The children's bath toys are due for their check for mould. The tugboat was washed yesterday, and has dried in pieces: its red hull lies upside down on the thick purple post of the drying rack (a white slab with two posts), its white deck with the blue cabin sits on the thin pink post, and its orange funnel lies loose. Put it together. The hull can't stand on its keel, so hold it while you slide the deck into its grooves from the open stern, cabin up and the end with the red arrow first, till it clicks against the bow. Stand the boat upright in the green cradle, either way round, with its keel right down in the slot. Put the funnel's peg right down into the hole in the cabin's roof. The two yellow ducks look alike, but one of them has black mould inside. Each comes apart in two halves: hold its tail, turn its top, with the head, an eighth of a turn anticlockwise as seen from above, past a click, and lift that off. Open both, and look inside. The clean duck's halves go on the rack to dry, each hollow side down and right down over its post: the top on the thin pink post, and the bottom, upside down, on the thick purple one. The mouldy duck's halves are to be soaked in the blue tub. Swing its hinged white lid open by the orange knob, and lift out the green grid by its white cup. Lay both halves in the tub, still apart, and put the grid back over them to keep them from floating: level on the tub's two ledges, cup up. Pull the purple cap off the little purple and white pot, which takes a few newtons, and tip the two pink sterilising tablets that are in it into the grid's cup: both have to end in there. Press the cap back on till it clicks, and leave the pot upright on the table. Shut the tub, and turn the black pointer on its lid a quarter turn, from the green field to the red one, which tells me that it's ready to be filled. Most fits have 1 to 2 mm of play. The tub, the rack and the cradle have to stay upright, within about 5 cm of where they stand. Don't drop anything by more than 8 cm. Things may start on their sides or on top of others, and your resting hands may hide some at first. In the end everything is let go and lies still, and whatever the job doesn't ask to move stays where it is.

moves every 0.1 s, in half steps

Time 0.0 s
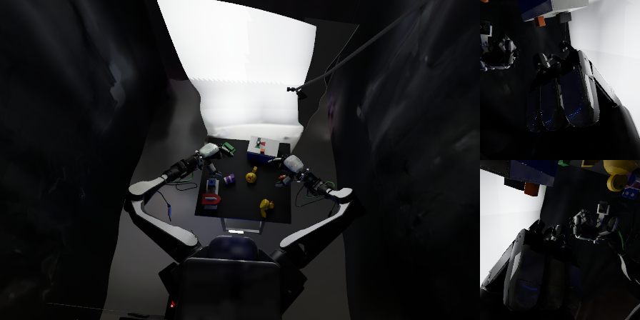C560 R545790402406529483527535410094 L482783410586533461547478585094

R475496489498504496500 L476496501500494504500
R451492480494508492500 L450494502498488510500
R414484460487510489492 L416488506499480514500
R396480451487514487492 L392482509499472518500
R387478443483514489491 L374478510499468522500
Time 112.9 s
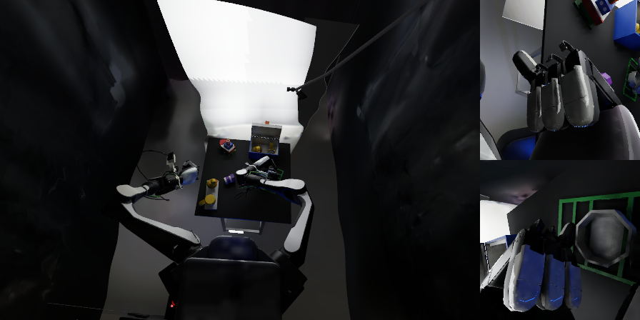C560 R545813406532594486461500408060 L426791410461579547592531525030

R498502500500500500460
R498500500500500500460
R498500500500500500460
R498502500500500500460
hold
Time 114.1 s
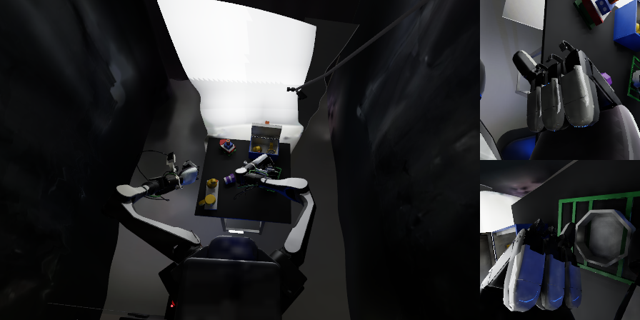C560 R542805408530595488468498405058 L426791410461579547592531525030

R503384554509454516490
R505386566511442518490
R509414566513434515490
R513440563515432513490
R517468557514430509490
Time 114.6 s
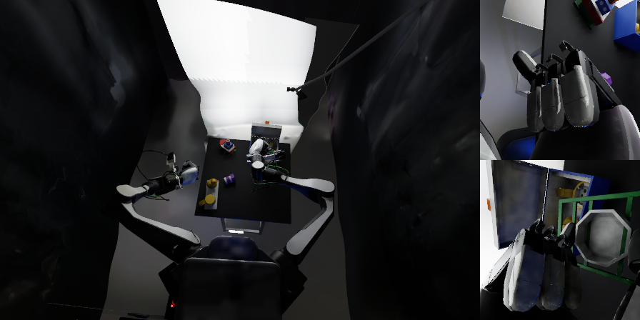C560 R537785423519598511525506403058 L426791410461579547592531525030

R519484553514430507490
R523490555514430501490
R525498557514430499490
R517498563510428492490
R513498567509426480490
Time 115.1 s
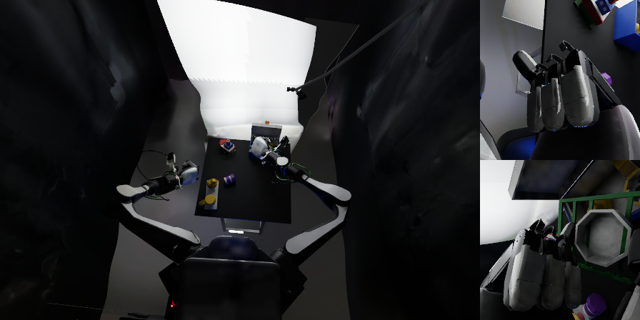C560 R536785437506596528579513440058 L426791410461579547592531525030

R501500570499430480490
R497500572495430476490
R487502567491440476490
R477508557487450479490
R474524537491470486490
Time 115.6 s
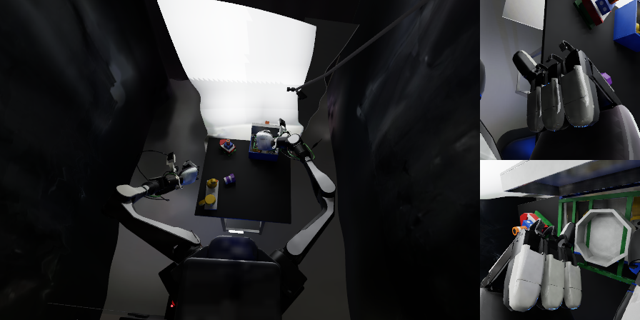C560 R539787451511596525598493484058 L426791410461579547592531525030

R471538517496486496490
R476530503498494500490
R486514499
R494498502
R502494504
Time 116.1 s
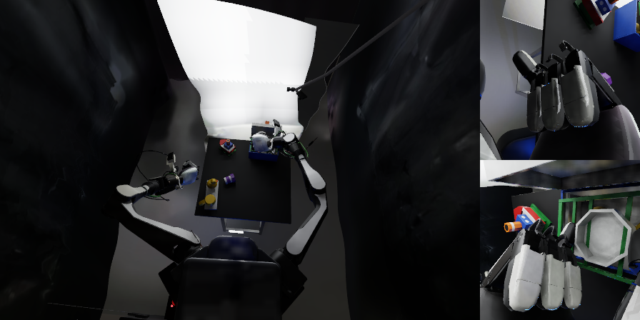C560 R534792451511597524599491490058 L426791410461579547592531525030

R504494504
R504494504
R504496504
R502496502
hold
hold
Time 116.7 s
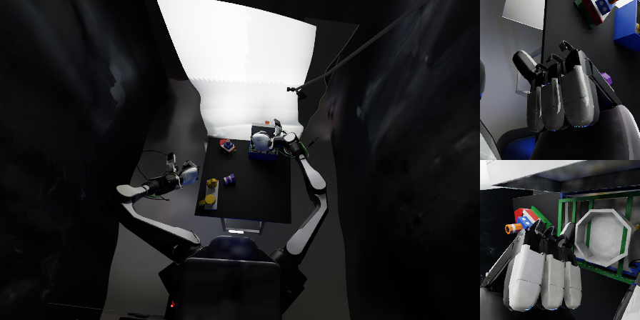C560 R535791452511596524599492489058 L426791410461579547592531525030

hold
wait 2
R502502500498502500490
R504502498498504500490
R502514500
R500526502
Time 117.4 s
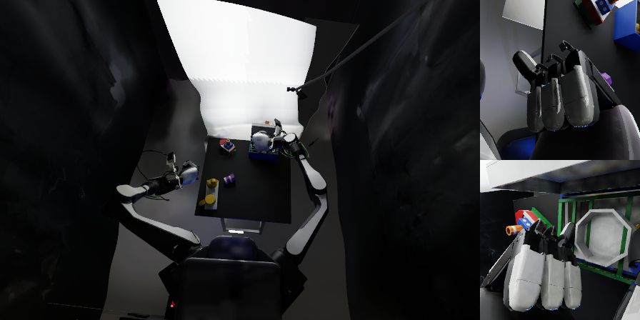C560 R535792452511596524599492487058 L426791410461579547592531525030

R500526500
R494516504
R482504511
R482500509
R490504502506498502490
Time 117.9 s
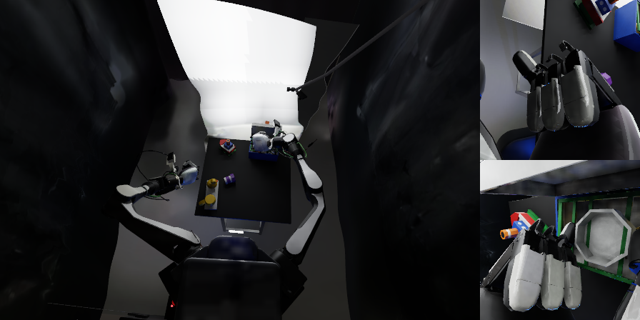C560 R535795453511596524599492487058 L426791410461579547592531525030

R498510498510500506490
R504512496510502506490
R508514496508502506490
R510516494510502506490
R510516494508502506490
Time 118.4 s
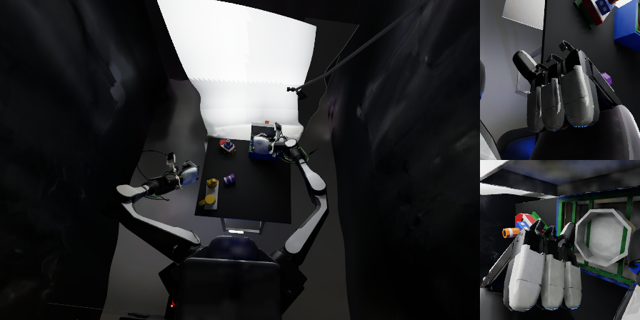C560 R535797453506594533599498487058 L426791410461579547592531525030

R508512496
R506508496
R502504498
hold
R500502498500500500523
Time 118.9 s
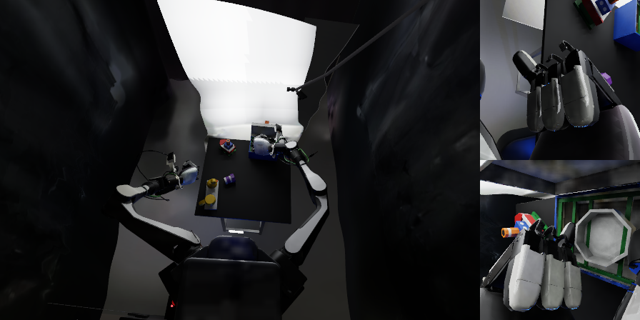C560 R535798453505594534599500487058 L426791410461579547592531525030

R500502498500500500523
R502502500500500500518
R502502500500500500510
R500502498500500500507
R500502500500500500506
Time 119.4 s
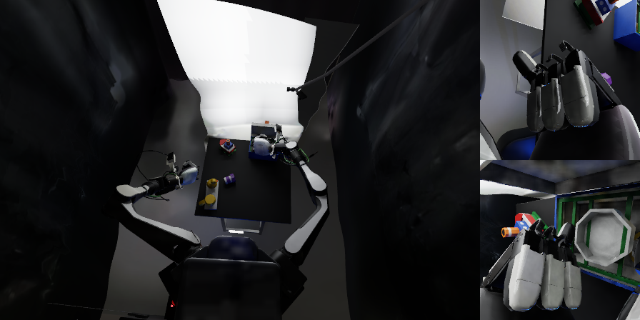C560 R535798452505594534599500487069 L426791410461579547592531525030

R500502500500500500505
R500500500500500500505
R500470498 L524498499496486492508
R496440496 L550496498489474486508
R512430491498506506500 L586492496483460481514
R529440485494512510500 L606488497479450479513
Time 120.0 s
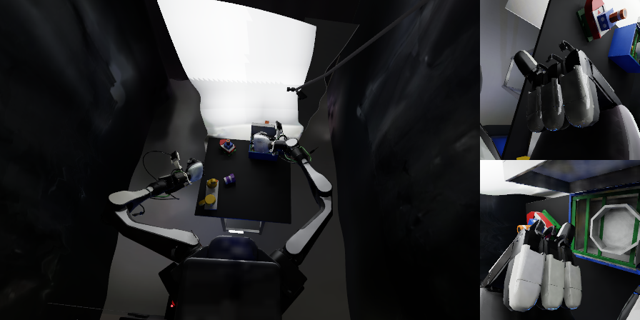C560 R534790451503595532599502486070 L431792410459585532587527540035

R564460467481524517500 L622488498483444485519
R592468454471534523500 L630490496486440491516
R611466445465542530500 L636492504498436498518
R625464440461548532500 L644500501502428500514
R629464440461550532500 L652512499510426504513
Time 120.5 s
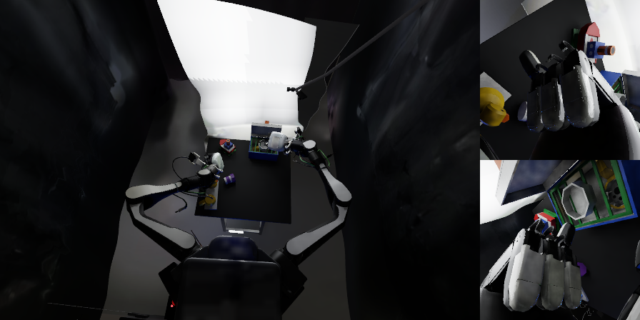C560 R553783437484599500587514452070 L456791409458591497550526582053

R629464440463550532500 L658518496514426505510
R618468446467544528500 L656530491520424507508
R608472451471538523500 L658540486526420509506
R582480464479528517500 L653542483529420511505
R563486477487520513500 L649546481531422513505
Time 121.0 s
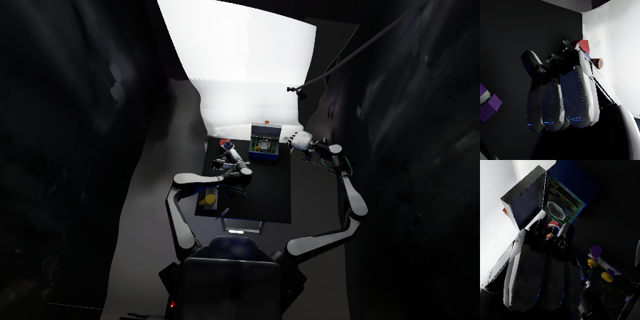C560 R576778425460590483563514424070 L479797411459590487498513599058

R533492488494510506500 L633540478527432511505
R514496495 L619534476523440511500
L593524478516456507500
L571518481512466505500
L545510484508482504500
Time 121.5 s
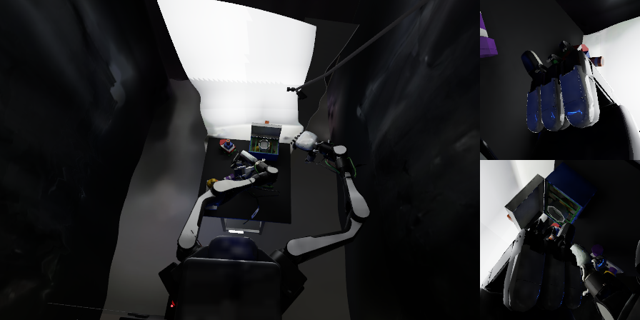C560 R579777423458589483561513422070 L495802409459590484464500593059

L525504489502494502500
L510502494
hold
hold
hold
L486514497
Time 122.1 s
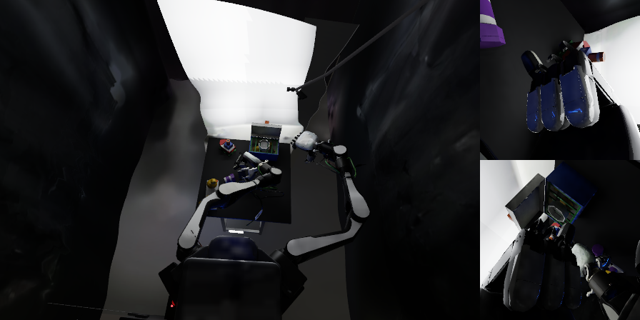C560 R579777424458589483561513422070 L498803408460590485462499593059

L472528491498500504500
L465532490
L469530489
L478524493
L480522495
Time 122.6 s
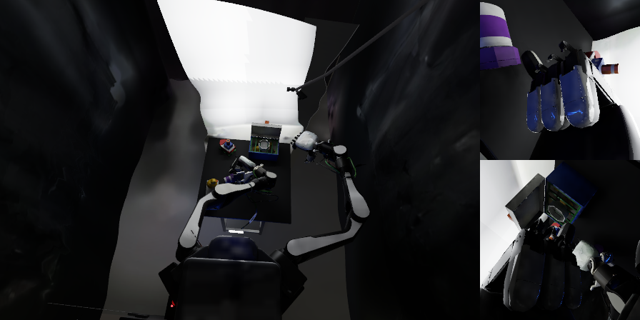C560 R579777424458589483561513422070 L492810406458589483462499592059

L488512499500500500460
L494506498500500500460
L498500500500500498460
L500500500500500498462
L500500500500500500462
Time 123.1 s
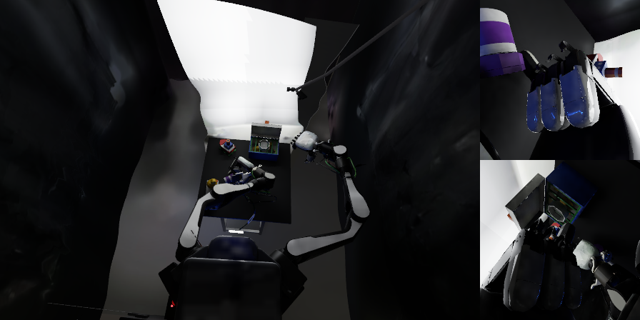C560 R579777424458589483561513422070 L491811405458589483462499592043

L502500500502500500462
hold
hold
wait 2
R486500497494512506500 L500480502
R472500493489524513500 L502460504
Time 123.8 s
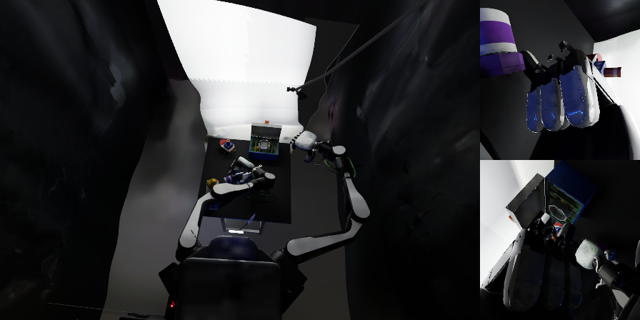C560 R576777423453587482555513418070 L491810405458589483462499592043

R459502490485536519500 L510452508503496486490
R455504488483546523500 L515452513507492474490
R453504486483554527496 L521454517508488460490
R451504484485556529500 L525456521510486449490
R447504482490556533500 L529452525511484441490
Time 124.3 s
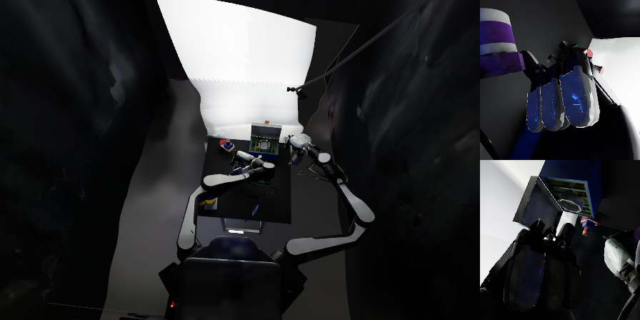C560 R562777421427568496512508401070 L498800407491599487454507589043

R447506482494554534500 L529450529513482437490
R443506479496554540500 L529450529513482435490
R441508479498552542500 L529452527513482435490
R439510477504546540493 L527454525513482435490
R431510477506544546493 L527454525513482435490
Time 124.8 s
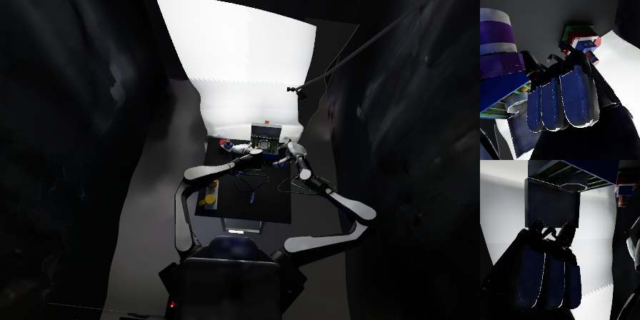C560 R549776418412536530468500405069 L509790413543590500449524583043

R435514477510534540493 L527456525513482435490
R437514477510526536500 L527456523513482435490
R451514482507516526500 L527460521513482435490
R463512488505510520500 L529462521513484437490
R480510491502504510500 L525470517511486445490
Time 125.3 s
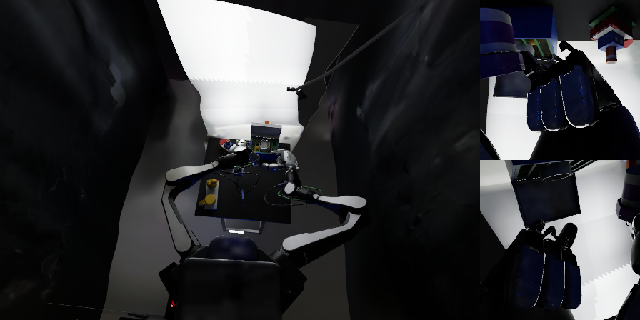C560 R537777414415505552448494415063 L520779419586546523456544578043

R490508494 L521476513510488451490
R496506498 L514484507506492466490
L510490504505496476490
L504494502503498488490
hold
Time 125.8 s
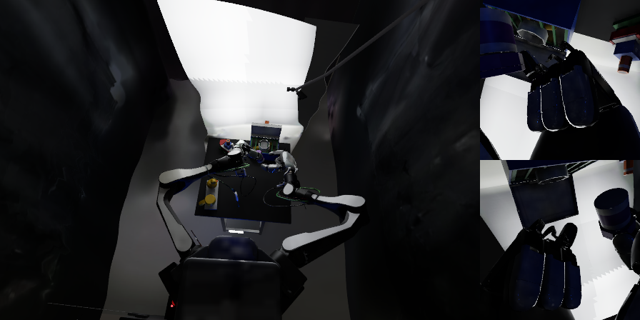C560 R536778414415505552448494415063 L523776420592524530462551577043

hold
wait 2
R484510511506498502500
R467518522510496506500
R459520522506496504500
R457516518
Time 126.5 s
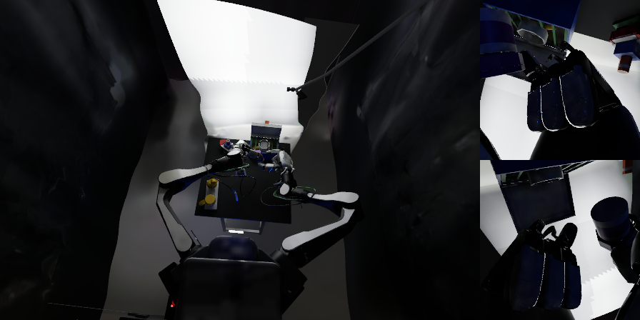C560 R531780417414501551449497414063 L523776420592524530462551578043

R463510516
R469506516
R480504511500500502460
R488500505500500502460
R496498502502500502460
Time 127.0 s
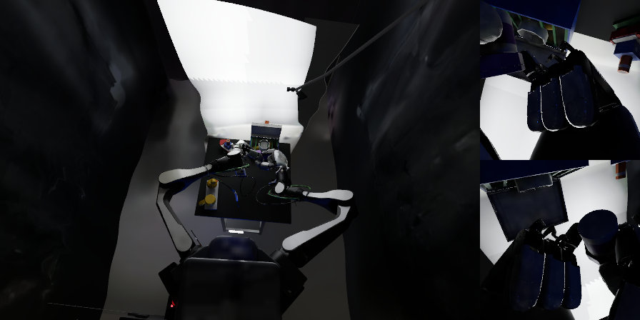C560 R526782419414501550450496414036 L523775420593524530462550578043

R500498502502500502469
R502500502500500500469
R502500502500500500469
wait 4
L498490504
L494478508
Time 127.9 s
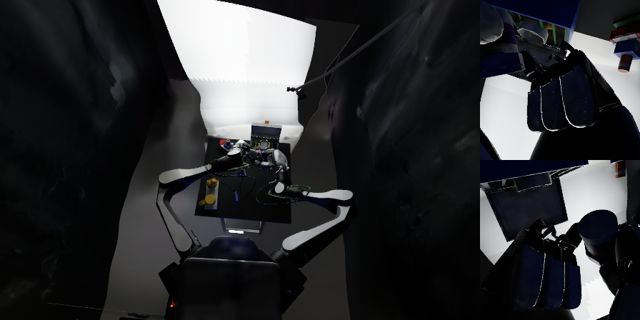C560 R526781419413500550450497413036 L523775420592524529462550578043

L491470512
L491468514
R502506500 L485458519
R504508498 L481448525504496496490
R502504500 L485460521504496496490
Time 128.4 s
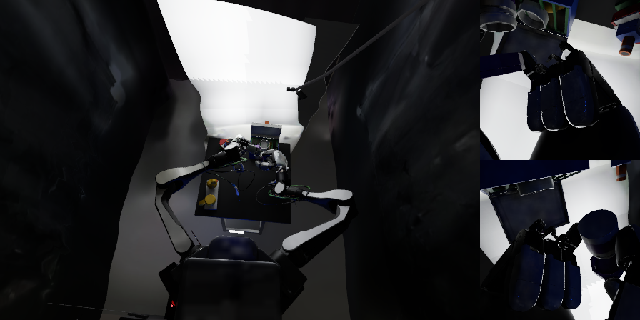C560 R526783419414501551449495414036 L520766423593523529463550578043

R494492500 L490490508
R496492500 L496504500
R496494500 L498502500
R498496500
hold
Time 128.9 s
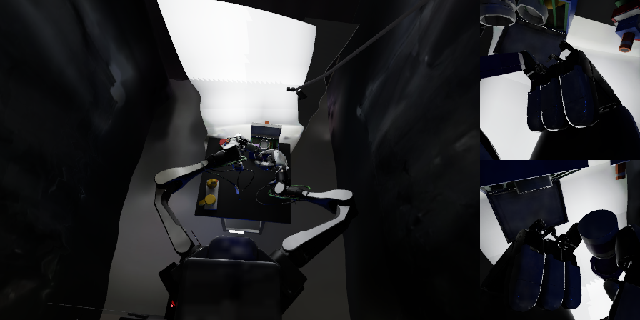C560 R526782419413500550450496414036 L520766424593523530463550578043

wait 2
R513504519501510486490 L487480519496492490490
R528512539505520474490 L474458535491482480490
R541516564506532464490 L453426560489470471490
R546526576508538454490 L442408577484462463490
R544526586510542449490 L436396585482458457490
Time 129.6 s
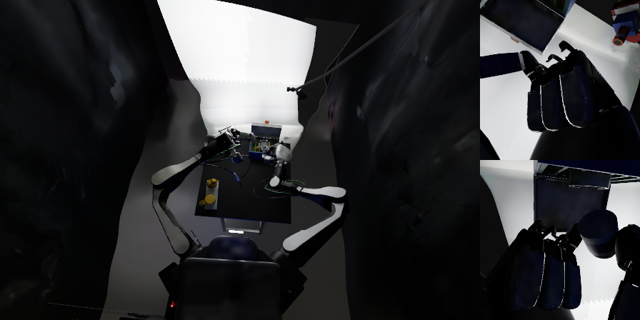C560 R539785433433524570433521429036 L512752434589507546462567563043

R540532588510542447490 L436392589482456455490
R519526567497530446490 L442400581484460459490
R500520544483518445490 L445410573484464465490
R481508523476506453490 L466432552489474475490
R477502511472498461490 L478450537493482480490
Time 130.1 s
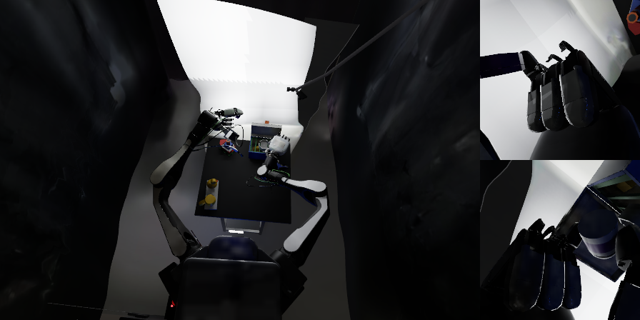C560 R547790445468557576438548438036 L499732451571490570469585543043

R478498505472496465490 L493474518496492490490
R482498505474498465490 L500490506
R484498505479500469490 L504496502
R480502505479498475490 L506498500
R478504505479498477490 L504498500
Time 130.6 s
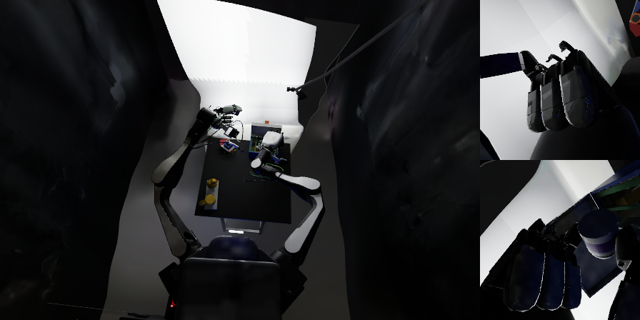C560 R546789445490579561453550427036 L498730452568490572470586541043

R480502505481498475490
R478498505481498475490
R478498505481498475490
R476496507481498475490
R476496507481498475490
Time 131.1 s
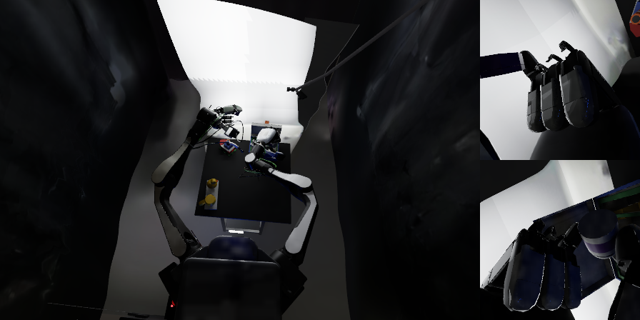C560 R545788446511588546465547419036 L498730452569490572470586541043

R476496507481498475490
R476496505481498475490
R474498505481498475490
R474498507481498475490
R472500507481498475490
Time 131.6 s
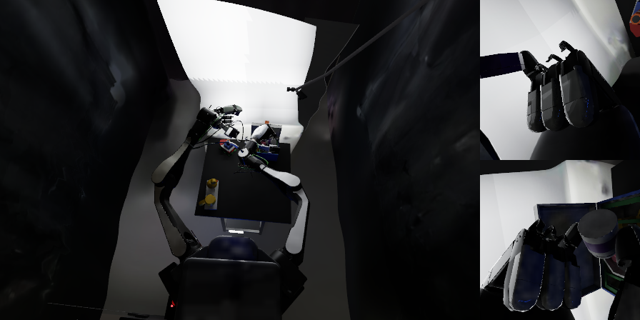C560 R544786448534589530476539411036 L498730452569490572470586541043

R472500507479498475490
R472502505481498479490
R472502503485498483490
R478504501492498490490
R482504501
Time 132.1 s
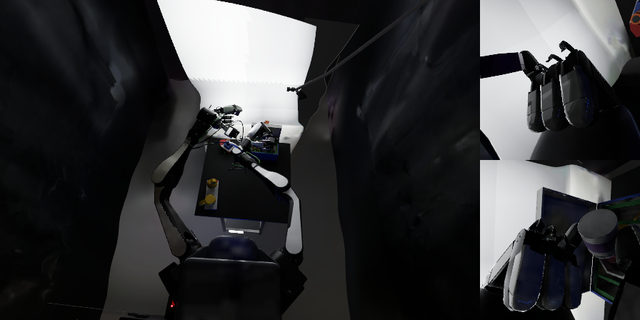C560 R540785449547586519481531407036 L498730452569490572470586541043

R490504500
R496502500
hold
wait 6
R504496496509500514490
R508490494517500527490
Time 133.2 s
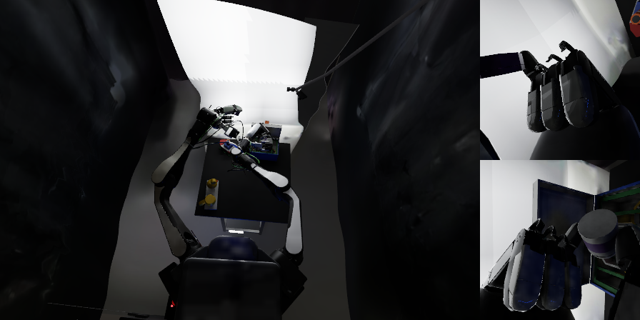C560 R537786448540589523481533408036 L498730452569490572470586541043

R513480487526500541490 L497522482500504504490
R525474481530502551490 L496546464500508510490
R510484455523502559490 L495576442499512516490
R489498432513498565490 L491594428499514520490
R474510419507494570490 L490602418499516522490
